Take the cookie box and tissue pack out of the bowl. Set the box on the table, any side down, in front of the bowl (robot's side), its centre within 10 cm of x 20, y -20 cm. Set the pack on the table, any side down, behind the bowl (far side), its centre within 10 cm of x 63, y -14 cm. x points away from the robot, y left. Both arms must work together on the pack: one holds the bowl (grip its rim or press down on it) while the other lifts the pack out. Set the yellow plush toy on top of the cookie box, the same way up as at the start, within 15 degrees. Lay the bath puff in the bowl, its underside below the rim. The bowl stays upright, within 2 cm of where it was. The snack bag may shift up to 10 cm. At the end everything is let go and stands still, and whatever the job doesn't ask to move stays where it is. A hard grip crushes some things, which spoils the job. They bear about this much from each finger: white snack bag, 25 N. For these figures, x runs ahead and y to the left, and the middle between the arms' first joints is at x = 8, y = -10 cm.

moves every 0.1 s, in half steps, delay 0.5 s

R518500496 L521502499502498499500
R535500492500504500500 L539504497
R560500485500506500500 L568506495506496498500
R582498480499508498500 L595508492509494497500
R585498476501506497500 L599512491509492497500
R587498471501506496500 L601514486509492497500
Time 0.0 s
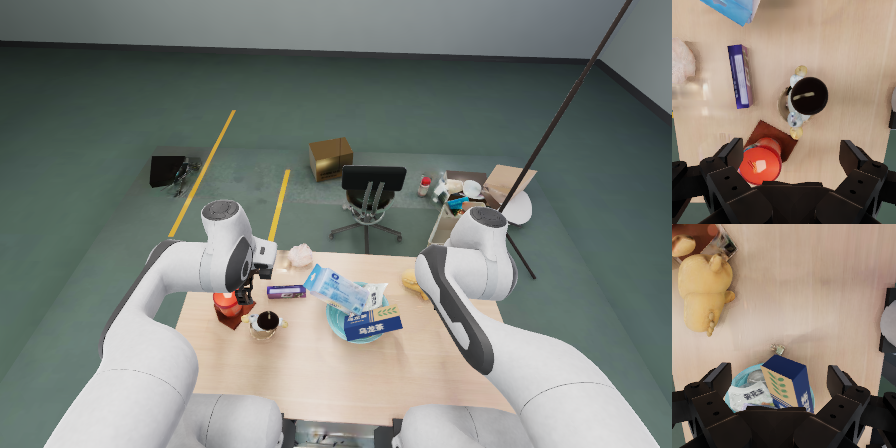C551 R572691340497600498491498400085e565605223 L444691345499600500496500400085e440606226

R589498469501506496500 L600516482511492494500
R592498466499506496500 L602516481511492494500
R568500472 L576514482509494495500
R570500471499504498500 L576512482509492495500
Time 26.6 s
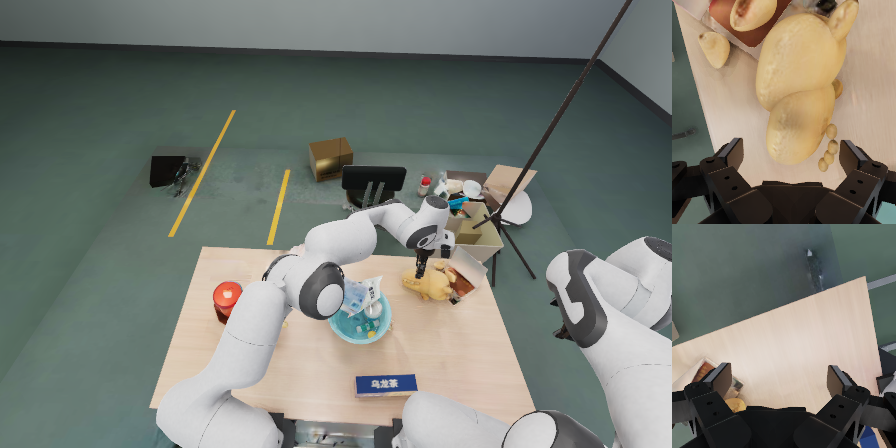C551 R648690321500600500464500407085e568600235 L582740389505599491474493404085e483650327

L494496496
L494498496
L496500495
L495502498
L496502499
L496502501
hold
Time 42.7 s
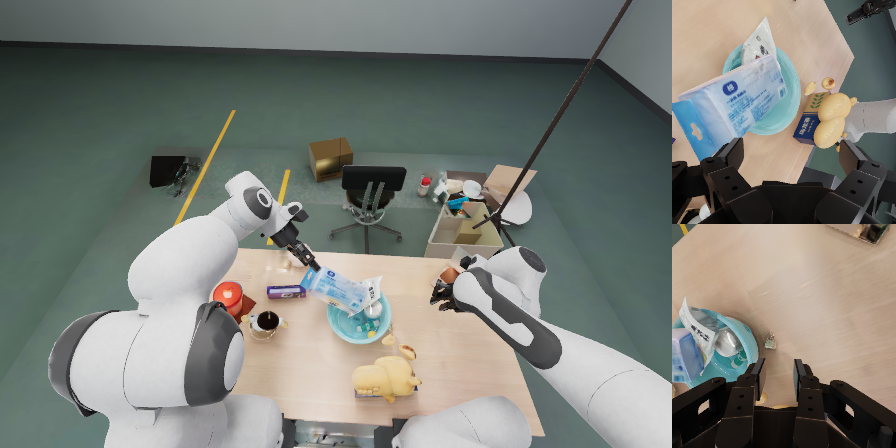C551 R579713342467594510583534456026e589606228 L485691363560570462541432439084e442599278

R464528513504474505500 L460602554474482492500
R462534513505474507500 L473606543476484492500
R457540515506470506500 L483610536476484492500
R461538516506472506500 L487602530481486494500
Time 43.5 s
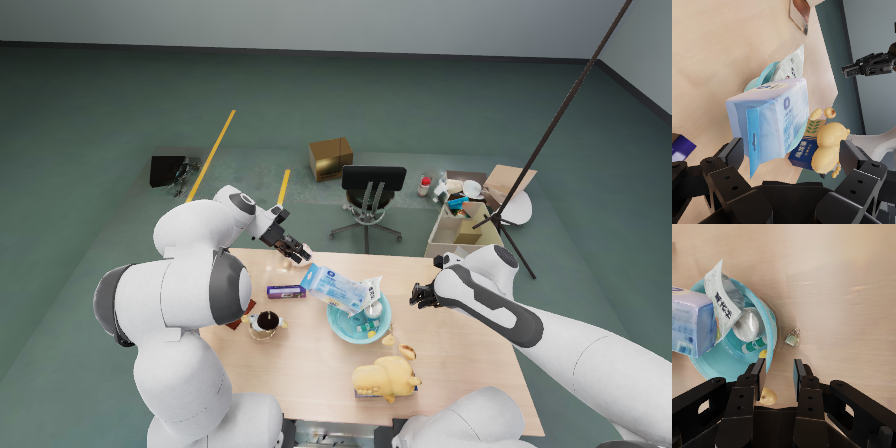C551 R564720345459591505590541486026e594604239 L479708377576553463540416463084e439607301

R484548503 L499566504496498506500
R490544501 L497564503496496506500
R492540501 L496562501496496506500
R491536499 L496562499496496506500
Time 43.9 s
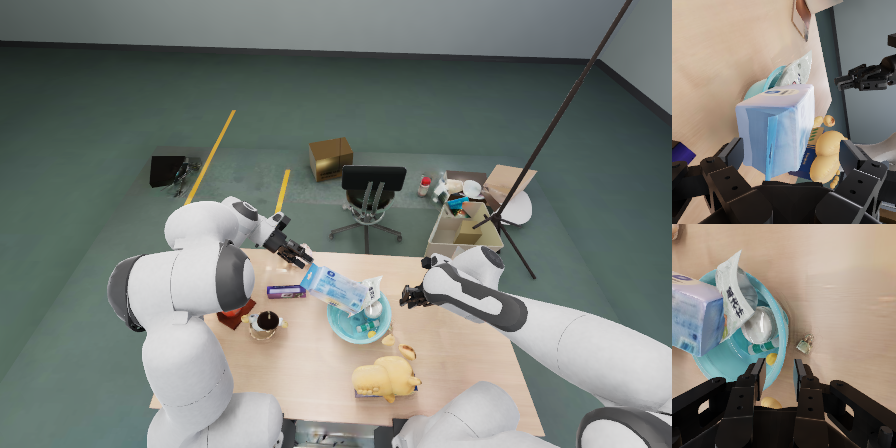C551 R558725347457590503590543493026e594603248 L482716378579548463538413469084e438611307

R493532498 L494562500496498506500
R495526498 L490558501496498506500
R497524497 L488556502495496504500
R497526497 L486556503495496504500
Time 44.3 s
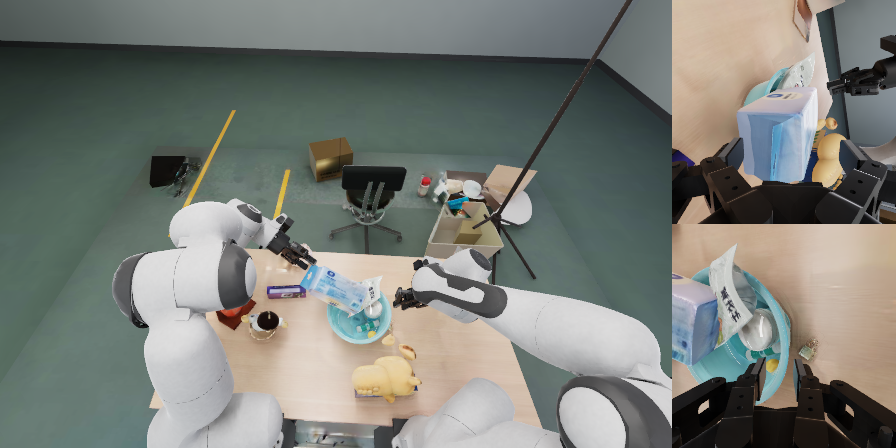C551 R555731348457590503590543493026e592601255 L484718378579548463538413469084e439611308

R495528498 L484556503496496506500
R497526497 L484556503496496506500
R499522496 L486548503495498504500
R501518496 L487534500
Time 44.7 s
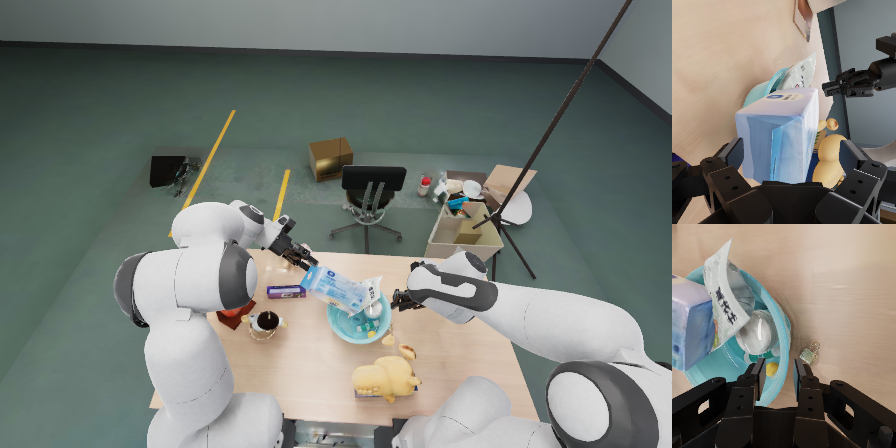C551 R554734348457590502590543494026e591601259 L485718377579548463538413468084e439611308

R503514497 L490518501
R503512497 L491502505
R503510497 L492492507
R503510497 L494488506
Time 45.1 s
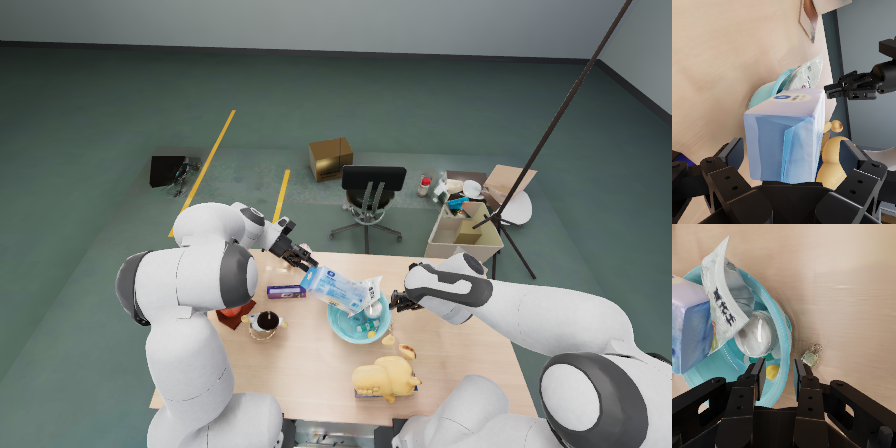C551 R553736348457590503590543494026e590601261 L484722377579549464540414470084e439612310

R503508497 L497490503
R501504497 L499494496
L499496492
L499496490
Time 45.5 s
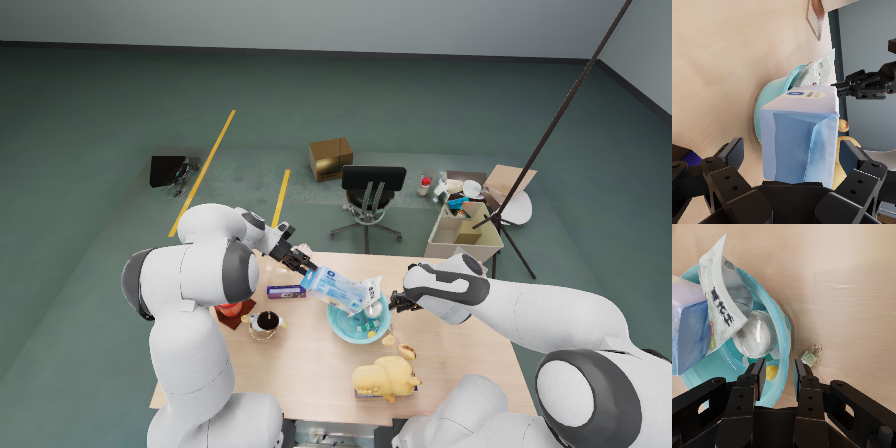C551 R553736348457590503590543494026e589601262 L483726377579549464540413471084e439614312

R496498499 L499498492
R496498499 L500498494
L499498496
hold
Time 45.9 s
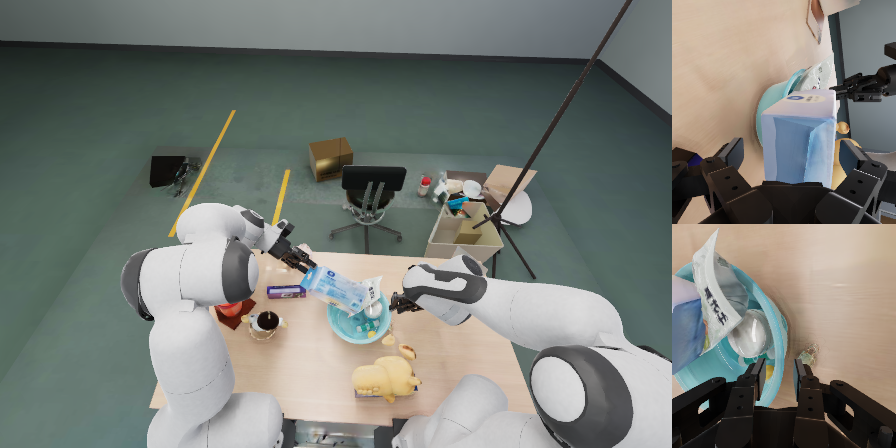C551 R553738348458591502590542494026e588600263 L483726379579549464540413470084e438614312

hold
hold
hold
R494506494500506500500
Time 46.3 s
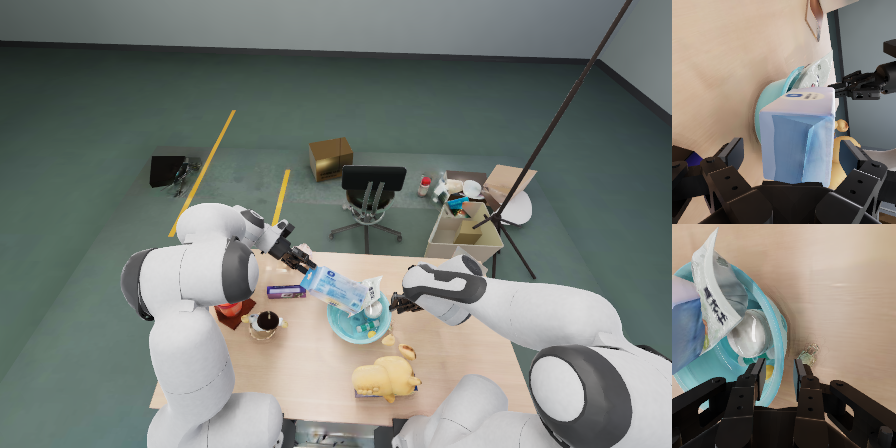C551 R553738348458591502590542494026e588600263 L483726378579549463540413470084e438614312

R491516486500514500500
R488524483500516500500 L509500497501500504500
R485526482500514500500 L517500494503500508500
R483530489500510500500 L526502491503500508500
R486532496 L531506487503500509500
R490534501 L535512484503500508500
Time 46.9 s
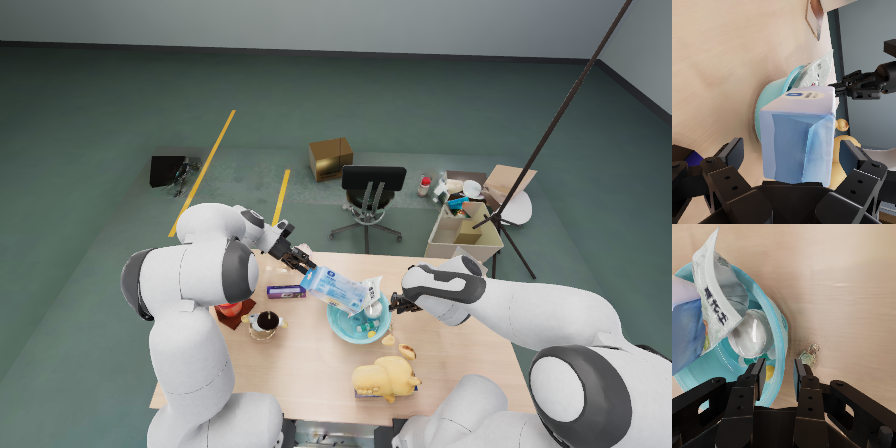C551 R553738348458591504590542492026e588600263 L483726378579549463540413471084e439614312

R495534504 L533516480503500508500
R502524506e459496540 L526518484
R506514511e461496527 L518520490
R511504513498498494474 L511520496
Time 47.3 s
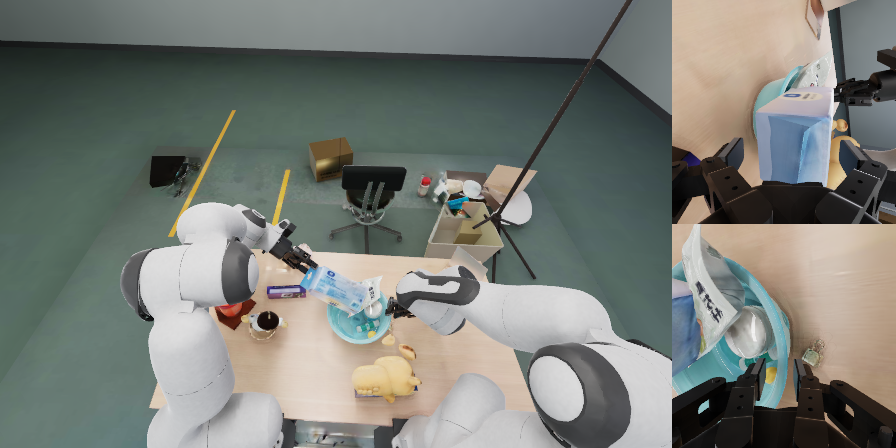C551 R550742345457590507589543487026e587600265 L485725377578550463541414471084e439614312

R512500515499498496474 L508522499
R507498513497498499475 L510520499501498497500
R503498509497498499488 L512518498499498492500
R505500507497498499488 L516518498493498481500
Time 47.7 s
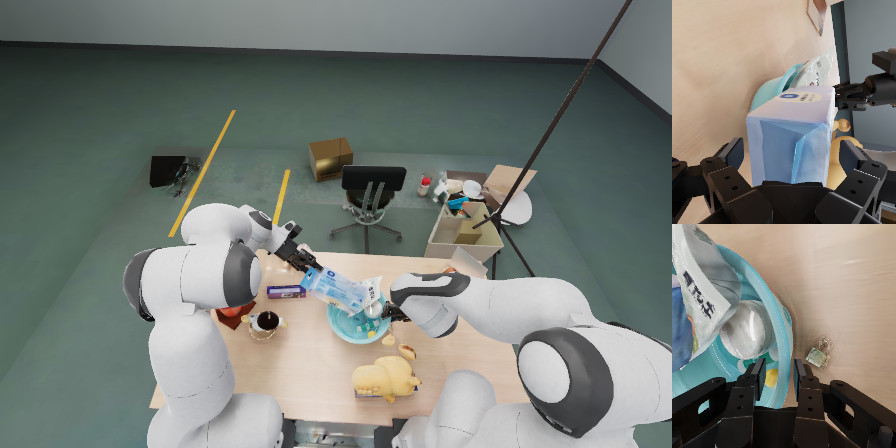C551 R547746344457590508589544486026e586601270 L488726375577551461542415470084e440613311

R504500505497500499488 L518518498488500472500
R503500503 L520520503486498467500
L519522512487498462500
L520522521490498465500
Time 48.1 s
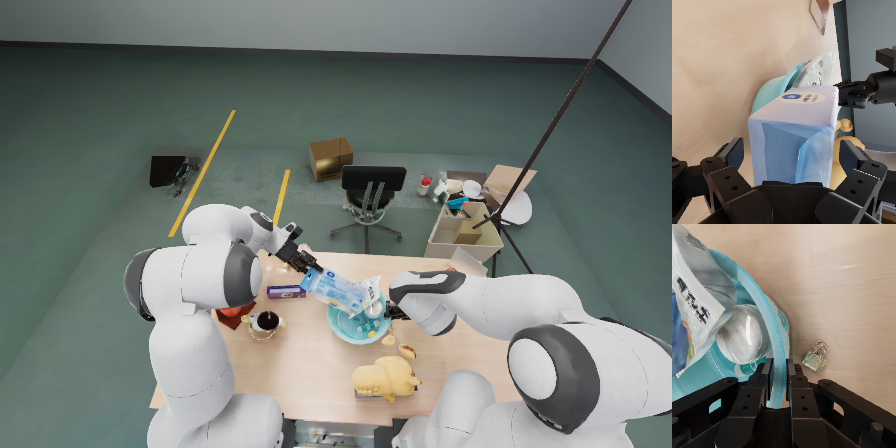C551 R548746345458591507590542486012e583600271 L489727375576552461543415470084e440613311

L521520522493498468500
L526518520497496473500
L531514517501496478500
L534512513502496482500
